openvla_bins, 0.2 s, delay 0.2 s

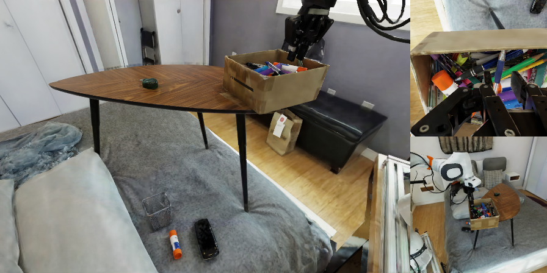R 243 -215 524, -9 73 68, -91 22 -36, 24. Camera 279, 2 -80 -60

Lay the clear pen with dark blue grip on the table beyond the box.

125 128 131 131 131 132 76
